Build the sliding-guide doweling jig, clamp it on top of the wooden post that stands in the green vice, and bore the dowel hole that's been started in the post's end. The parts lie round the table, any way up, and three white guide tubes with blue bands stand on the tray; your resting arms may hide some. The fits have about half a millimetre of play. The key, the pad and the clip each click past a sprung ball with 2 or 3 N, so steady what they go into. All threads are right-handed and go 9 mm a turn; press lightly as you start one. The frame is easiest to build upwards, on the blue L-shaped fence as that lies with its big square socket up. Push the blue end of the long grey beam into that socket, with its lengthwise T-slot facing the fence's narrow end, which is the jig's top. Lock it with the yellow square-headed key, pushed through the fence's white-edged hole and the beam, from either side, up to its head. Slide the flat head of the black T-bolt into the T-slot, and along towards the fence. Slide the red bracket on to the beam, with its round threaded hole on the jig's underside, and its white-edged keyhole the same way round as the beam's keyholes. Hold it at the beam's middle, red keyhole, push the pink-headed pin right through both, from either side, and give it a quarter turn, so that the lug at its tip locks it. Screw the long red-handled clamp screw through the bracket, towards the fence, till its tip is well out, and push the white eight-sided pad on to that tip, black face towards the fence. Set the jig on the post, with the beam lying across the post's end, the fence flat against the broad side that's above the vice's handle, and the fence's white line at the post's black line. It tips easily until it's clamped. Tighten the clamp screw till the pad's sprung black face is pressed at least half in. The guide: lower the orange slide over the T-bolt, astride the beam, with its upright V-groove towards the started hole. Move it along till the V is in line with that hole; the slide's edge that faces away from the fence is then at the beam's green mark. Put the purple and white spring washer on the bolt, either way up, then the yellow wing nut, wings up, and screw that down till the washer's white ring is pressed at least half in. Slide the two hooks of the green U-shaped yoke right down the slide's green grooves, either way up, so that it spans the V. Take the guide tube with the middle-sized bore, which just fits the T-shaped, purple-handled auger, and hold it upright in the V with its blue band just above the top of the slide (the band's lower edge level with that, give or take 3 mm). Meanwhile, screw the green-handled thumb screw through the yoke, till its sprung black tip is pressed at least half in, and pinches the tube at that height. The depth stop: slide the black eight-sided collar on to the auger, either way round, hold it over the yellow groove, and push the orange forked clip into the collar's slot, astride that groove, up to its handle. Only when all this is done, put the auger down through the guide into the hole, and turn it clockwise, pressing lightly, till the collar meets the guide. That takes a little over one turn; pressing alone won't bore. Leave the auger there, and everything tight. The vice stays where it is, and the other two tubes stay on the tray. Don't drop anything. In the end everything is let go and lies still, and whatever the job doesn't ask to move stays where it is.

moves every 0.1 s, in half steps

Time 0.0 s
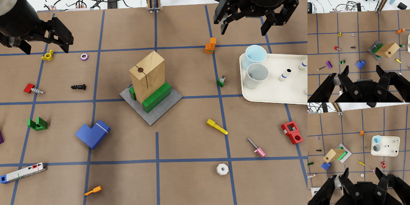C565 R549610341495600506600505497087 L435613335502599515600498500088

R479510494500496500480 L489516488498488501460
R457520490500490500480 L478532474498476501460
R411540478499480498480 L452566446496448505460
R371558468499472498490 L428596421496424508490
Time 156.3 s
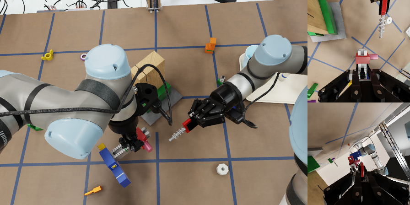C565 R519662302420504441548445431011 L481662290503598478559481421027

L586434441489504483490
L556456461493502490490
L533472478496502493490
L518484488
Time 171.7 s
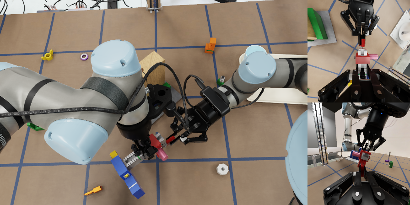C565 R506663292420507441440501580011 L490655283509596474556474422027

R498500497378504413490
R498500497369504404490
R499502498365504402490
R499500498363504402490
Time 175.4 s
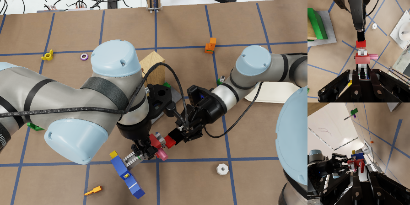C565 R509663294421500438527590465031 L490655283509596474556474422027

R606520545574486540525 L528490506487490487490
R615536525608476558511 L561478512468480471490
R620548507630468570500 L590468520454472456490
R620556490640460577500 L615458525442464442490
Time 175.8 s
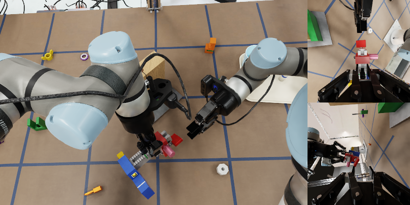C565 R522666298426509434508600504050 L496653284520591465558460429027

R621562480644454580500 L633450530435460431490
R620566471644446582500 L631450531439460430490
R620570468642440581500 L624452531445462431490
R621572465640430580500 L598460528458470444490
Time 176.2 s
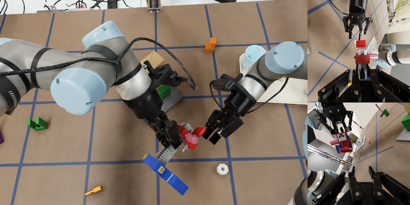C565 R537674295434527430470576557050 L511648287550570450551429452027

R621572465637424577500 L576470524467476454490
R617576463630418572500 L547480517480484470490
R613578464624412567500 L528488510488490482490
R585576465594430551500 L514494507493494490490
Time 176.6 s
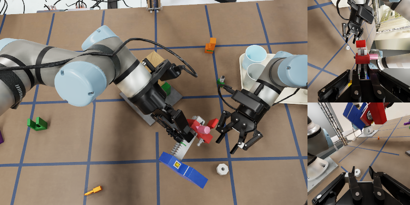C565 R551683290446548431432524569050 L519645289564556448543417464027

R557574467565448533500 L507498503497498495490
R533562473539470519500
R513550477521484510500
R504534485511492505500
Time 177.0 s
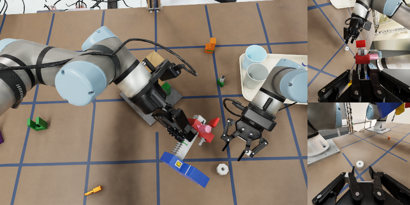C565 R556691287452557433420502560050 L519644290565555448542416464027

R501520490504496502500
R499512496
R501506497
R499504498
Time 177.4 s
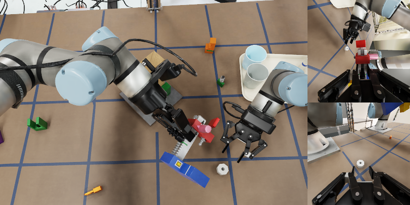C565 R556693286452557433419501559050 L519645290565555447542416465027

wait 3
R497508488501506502500
R492516477501510502500
R481528460501514502500
R471538449503516501500
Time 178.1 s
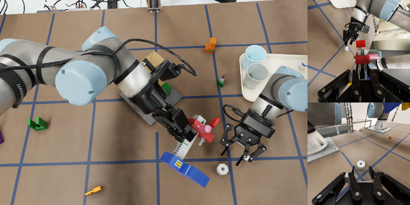C565 R555695283450557435421500561050 L519645290565555447542416465027

R468538452502512499500
R468536456502508499500
R476526468
R482518476
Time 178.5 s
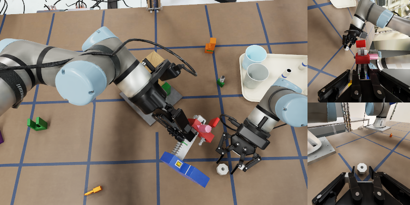C565 R551699278448557437423500564050 L519645290565555447542416465027

R488510486500502500460
R493506493500500500460
R495502496500500500460
hold
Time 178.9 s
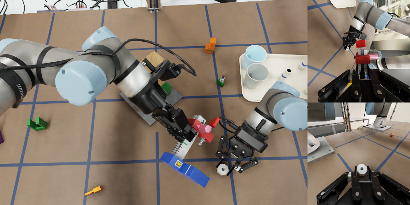C565 R550700277447557437423500564035 L519645290565555447542416465027

R499500498500500500464
R499500498500500500465
R499500498500500500465
R499500498500500500465
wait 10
R500488500
R500476500
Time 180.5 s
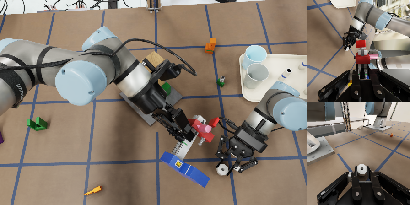C565 R550700277448557437423500564035 L519645290565555447542416465027

R500436500498502501490
R500400500497504502490
R490382499465522509490
R482376498435542514490
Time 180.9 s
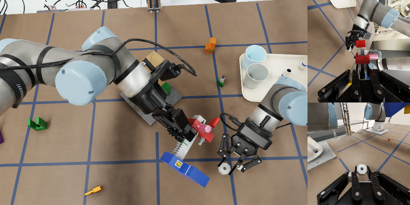C565 R550691276445554436425502566034 L519645290565555447542416465027

R469380497404558518490
R459384496385568521490
R450390497371570523490
R445394500365570525490
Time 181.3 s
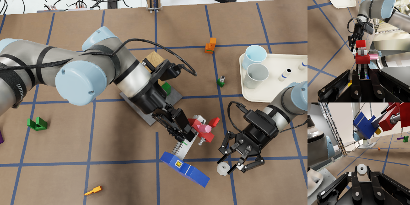C565 R545677275425519437443529577034 L519645290565555447542416465027

R442396503360566524490
R440398504358564525490
R438402508354558525490
R436404512353554528490
